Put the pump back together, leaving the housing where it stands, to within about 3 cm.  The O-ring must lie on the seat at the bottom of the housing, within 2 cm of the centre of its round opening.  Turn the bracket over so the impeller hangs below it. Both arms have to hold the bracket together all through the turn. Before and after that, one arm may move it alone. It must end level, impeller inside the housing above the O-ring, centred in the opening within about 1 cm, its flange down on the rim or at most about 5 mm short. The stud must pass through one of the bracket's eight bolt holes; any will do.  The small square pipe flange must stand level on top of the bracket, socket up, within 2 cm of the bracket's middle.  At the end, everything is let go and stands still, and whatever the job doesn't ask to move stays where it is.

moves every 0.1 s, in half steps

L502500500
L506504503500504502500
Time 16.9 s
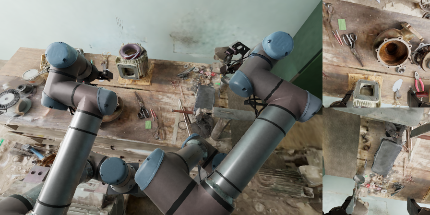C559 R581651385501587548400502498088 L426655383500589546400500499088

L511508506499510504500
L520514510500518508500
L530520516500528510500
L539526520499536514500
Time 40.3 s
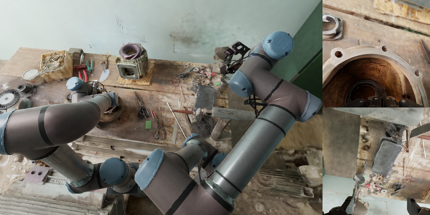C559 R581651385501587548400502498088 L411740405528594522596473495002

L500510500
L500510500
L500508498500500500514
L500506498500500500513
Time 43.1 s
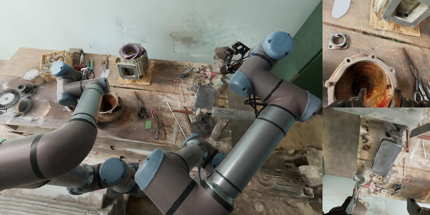C559 R581651385501587548400502498088 L408711402528594521596473495051

L498492502
L500494502
hold
hold
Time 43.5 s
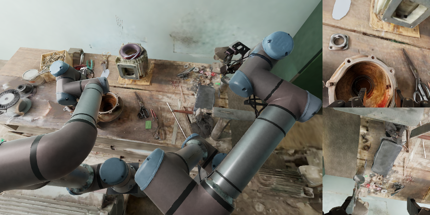C559 R581651385501587548400502498088 L408710402528594522596473495051

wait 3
L478502508495496503500
L417504527486486509500
L333510543474472519500
L246518547462460527500
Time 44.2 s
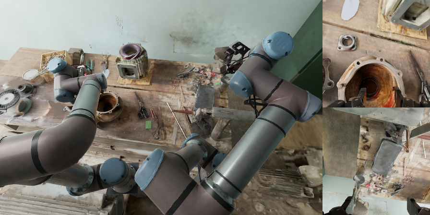C559 R581651385501587548400502498088 L400710405523596519597476501051

L279516537467466522500
L245522524461462525500
L246526506461464523500
L277524495466470520500
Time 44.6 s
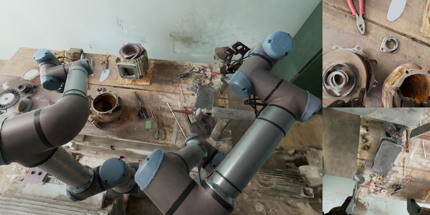C559 R581651385501587548400502498088 L370712409511599506597488519051

L335520490475478513500
L396514490484486507500
L444510493491492504500
L473506495496496501500
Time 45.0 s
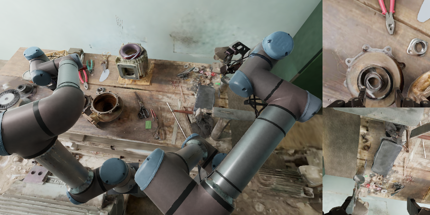C559 R581651385501587548400502498088 L354714409506600499596494527051

L486504497
L493504497
L496502497
hold
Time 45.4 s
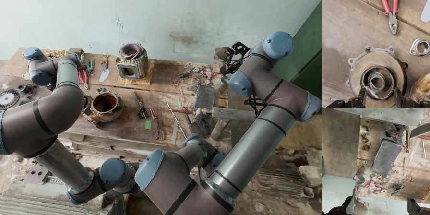C559 R581651385501587548400502498088 L353714408506600498596495528051

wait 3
R499506506498500502500
R492520519493496505500
R482544539484492509500
R465576565475488513500
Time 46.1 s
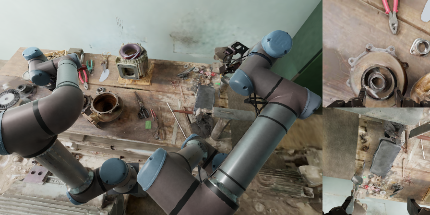C559 R580653387498589546400500497088 L353714408506600498596495527051

R442612589464482516500
R412648609454478516500
R377686621445474512500
R394654596454480507500
